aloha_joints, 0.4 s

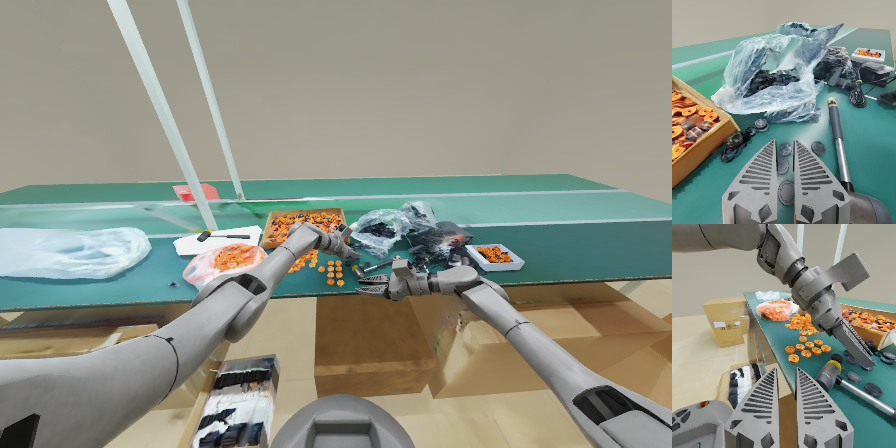R joints -45 -36 -13 -89 14 -9 61, 522 -71 50, 31 84 -44, 94 -35 -1, 32. L joints 9 4 32 -56 -1 38 -35, 727 -72 32, 48 -57 -67, -76 -65 0, 29. Base. Camera 50 24 638, 84 0 -54, 0 -100 0
[0.149, 0.071, 0.553, -0.971, -0.013, 0.657, -0.603, 0.25, -0.790, -0.635, -0.230, -1.550, 0.248, -0.159, 1.063, 0.26, 0.000, 0.000, 0.000]

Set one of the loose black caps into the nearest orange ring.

[0.134, 0.048, 0.554, -0.892, -0.013, 0.606, -0.592, 0.26, -0.790, -0.635, -0.230, -1.550, 0.248, -0.159, 1.063, 0.27, 0.000, 0.000, 0.000]
